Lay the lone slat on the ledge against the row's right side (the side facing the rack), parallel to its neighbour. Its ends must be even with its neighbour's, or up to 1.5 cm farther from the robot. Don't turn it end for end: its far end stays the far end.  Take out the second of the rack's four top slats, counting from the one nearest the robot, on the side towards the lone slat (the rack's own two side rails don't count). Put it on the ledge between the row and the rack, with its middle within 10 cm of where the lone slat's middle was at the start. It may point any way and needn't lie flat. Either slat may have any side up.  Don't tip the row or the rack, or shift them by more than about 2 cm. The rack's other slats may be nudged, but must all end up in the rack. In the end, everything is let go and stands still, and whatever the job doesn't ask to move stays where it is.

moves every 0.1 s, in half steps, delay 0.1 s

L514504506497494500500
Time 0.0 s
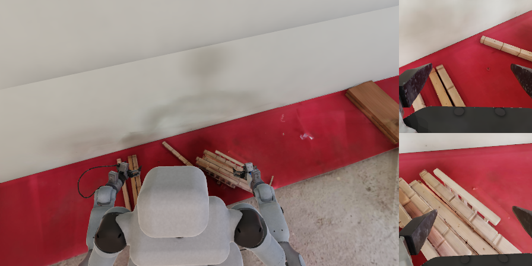C561 R571832381478562575596500529102e595757239 L408824380523556580596497474101e403767233

L528510512494488500500
L568516526490476496492
L590522538486464494492
L614520546485462493488
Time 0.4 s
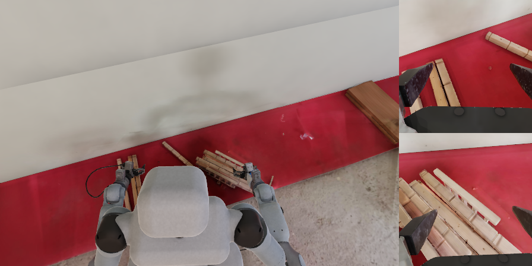C561 R571832381478562575596500529102e595757239 L414829383511562578599496489098e412772236

L612518550485462493492e616550568
L612518550485460493489e557536584
L611528545482462495492
L618534544480462497488
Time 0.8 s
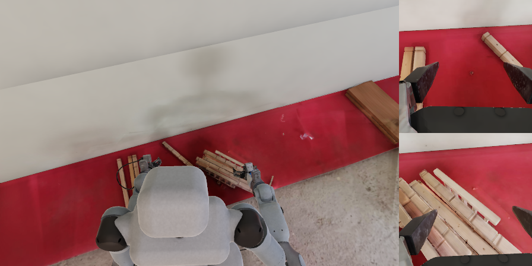C561 R571832381478562575596500529102e595757239 L434834391490570570597493521085e432782251

L624534544480462491492e516522637
L605530548482462498489e486512661
L605532548480464500492
L604530547482466498489
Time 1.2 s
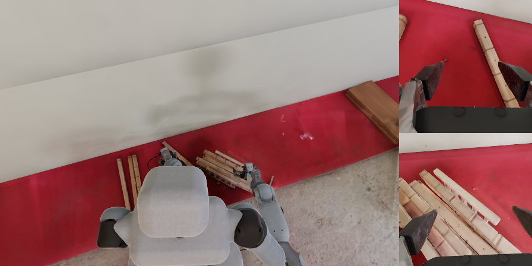C561 R571832381478562575596500529102e595757239 L457841399474581553586494551072e440785278

L595528547483464500492e496448708
L566520539487474504493e493442671
L528508534494486508500
L507508513496494504500
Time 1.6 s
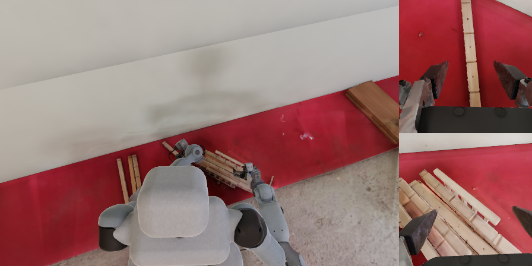C561 R571832381478562575596500529102e595757239 L475845406466587537571498570062e440777312

L500500506
hold
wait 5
L500514500499498499500
L503528500496496496500
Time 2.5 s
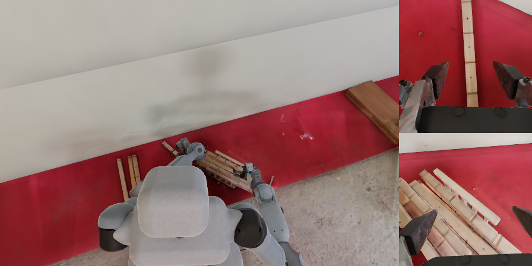C561 R571832381478562575596500529102e595757239 L476846407464587535570500571061e440774318

L503554500493494493491
L503572503490494490491
L497574503490494490488
L494566503492494491493
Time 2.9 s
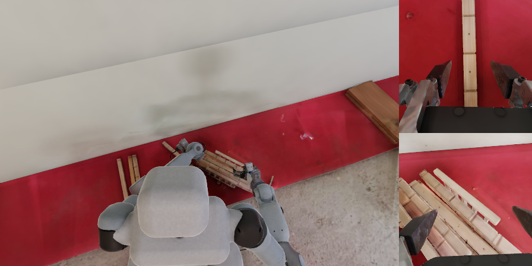C561 R571832381478562575596500529102e595757239 L478856406469591529568500573054e440772321

L494550503494496497493
L491538506e498472538
L491526508
L491524506
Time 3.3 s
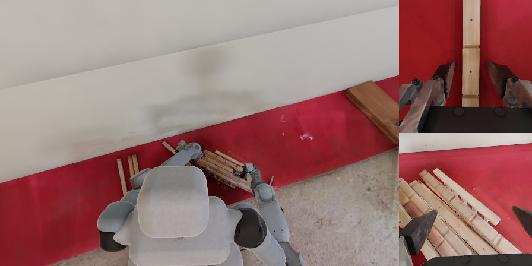C561 R571832381478562575596500529102e595757239 L478868406473593524566500575045e440767329

L496514504503500503460
L491500508504502504460
L500498503503500500468
L501500501500500500478
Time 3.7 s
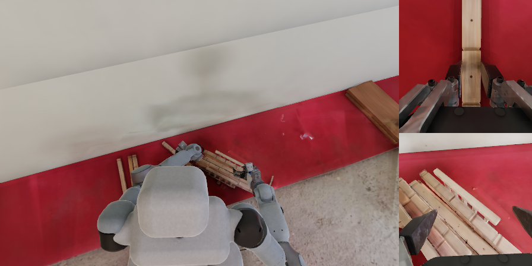C561 R571832381478562575596500529102e595757239 L477871407471592525566500575023e440763333

L501500501500500500478
L500498503500500500478e502506493
L494486494e480508491
L490476484
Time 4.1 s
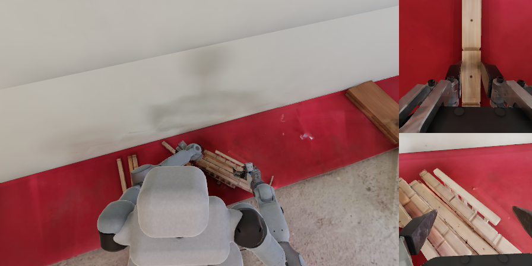C561 R571832381478562575596500529102e595757239 L477870407471592525566501575023e438763333

L474454473
L461436463
L438446457503516497490
L424462451503530497490
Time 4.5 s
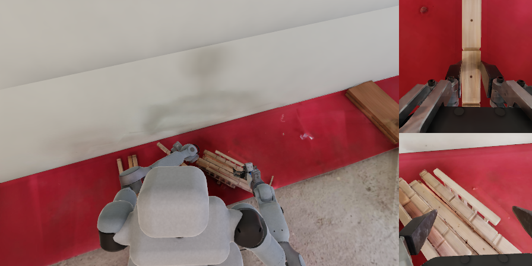C561 R571832381478562575596500529102e595757239 L468861401471592525567501575023e423764330

L403480441500532500490e354474455
L406484441500532497490e365464450
L406486441500532497490
L400488441500532500490
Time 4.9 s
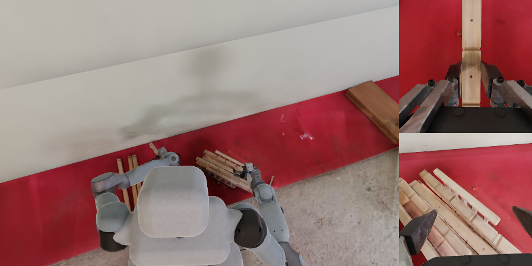C561 R571832381478562575596500529102e595757239 L447857390478592531581500559023e394758320

L400488441500532500490
L400486441500530500490
L402488442499528501490
L407490445497528500490e428436425
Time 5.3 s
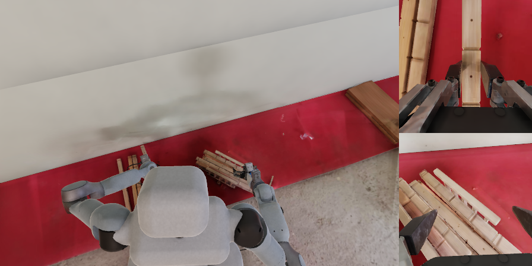C561 R571832381478562575596500529102e595757239 L425855379485592536592500539023e372746307

L434492461499520499490e451456441
L455494474500510500490
L489494491500506500490
L496498499
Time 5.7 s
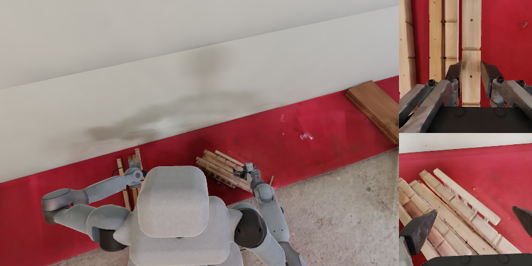C561 R571832381478562575596500529102e595757239 L413854372489593536596500528023e363738297

hold
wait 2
L503514500
L503526500
L501554499
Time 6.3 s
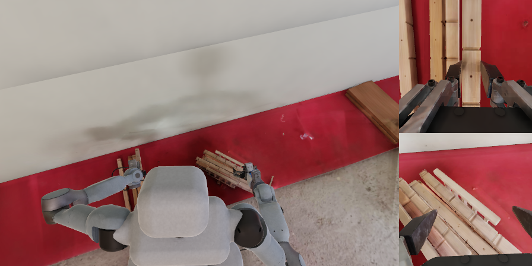C561 R571832381478562575596500529102e595757239 L413855372490593536596500527023e363738297

L499574499
L497566494
L493550496
L494534500
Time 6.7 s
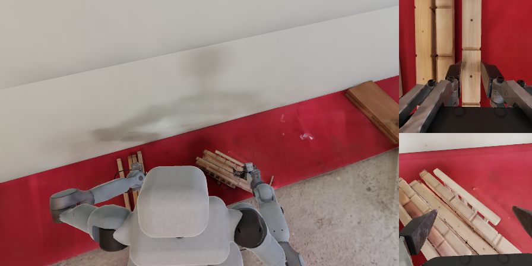C561 R571832381478562575596500529102e595757239 L414866372490593536596500527023e367744298

L497528500
L497516500500500500514e506512492
L497508497500500500507e502508490
L497502500501500499505
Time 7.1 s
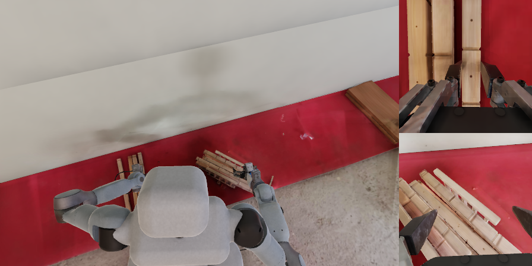C561 R571832381478562575596500529102e595757239 L414871372490593536596500526027e369747298

hold
L496500501
L494500500
L494486500
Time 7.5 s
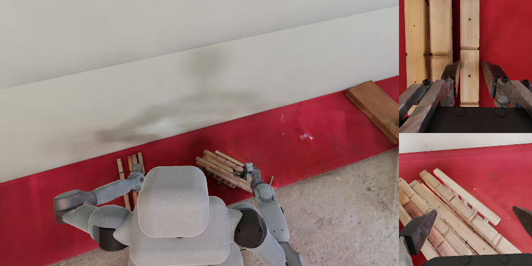C561 R571832381478562575596500529102e595757239 L414871372491593537597499526030e369747298

L497474500
L524472502
L548476504
L561494502
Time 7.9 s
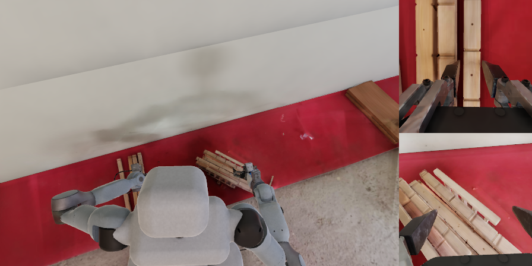C561 R571832381478562575596500529102e595757239 L414867372489592536596501527030e368746298

L558510502
L534524500
L510530499
L493522493
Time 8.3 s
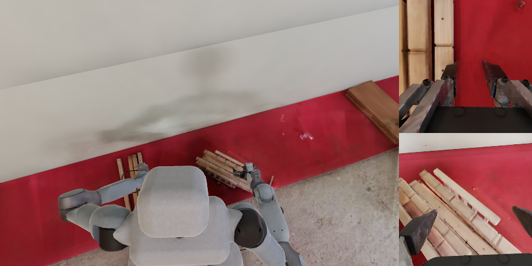C561 R571832381478562575596500529102e595757239 L423869373490592537596499527030e371750300

L489510491e500504489
L485502493e495500486
L479500493
L482500495
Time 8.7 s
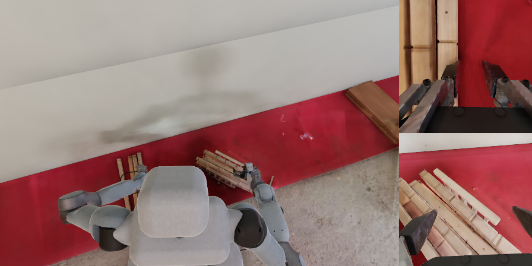C561 R571832381478562575596500529102e595757239 L420871372490592537596500527030e371750298

L486500494
L493500496
L496500496
hold
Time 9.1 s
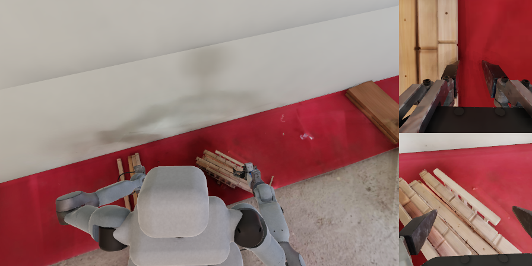C561 R571832381478562575596500529102e595757239 L418871371490592537596500527030e370749297

hold
R483502505499492499500 L508484500
R465504509496486496500 L514468503
R430506520493472493487 L515436504504500501500
R401510527489460491487 L510410504510500502500
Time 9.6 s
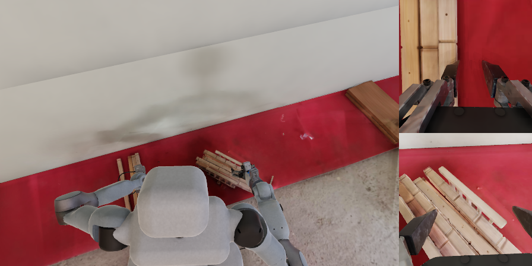C561 R566833382473564572593498536101e598758244 L418867371489592537596501527030e368747296

R389508532487456490482 L472406488525500503500
R386508535489454489488 L434410475538502508500
R385510537489452489484e525506635 L416426448535502510500
R388510537487454490489e512506642 L426434444534502509500e460428430
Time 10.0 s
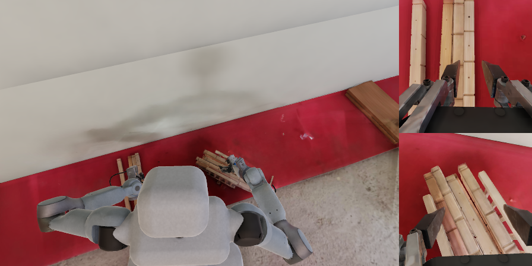C561 R543835388458573554577497564081e603760264 L407848370484581556596501527030e360736288

R392510535489456489485 L450454457524502505500e477452450
R392508535490456490489 L467474468514500503500
R418506527493466493490 L489486491507500502500
R450504523494480494494 L500498494
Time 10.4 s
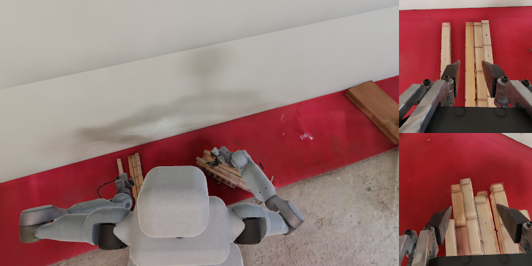C561 R521837393449580533553498585064e602762290 L397839363481570568596500527030e355726279

R480504511496492496500 L506500497
R491500506 L503500497
hold
hold
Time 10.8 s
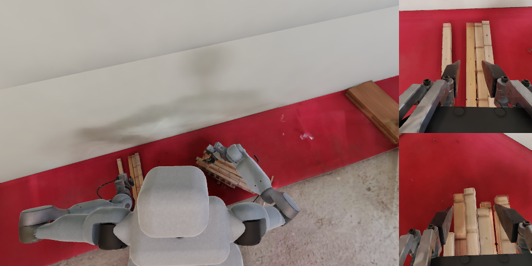C561 R517838396449582528547499588060e599762298 L397839363481570568596500527030e355725279

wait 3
R489510505500500500495
R476520512500500500495
R452540522500498500487
R436554532501498501489
R443552525499500501486
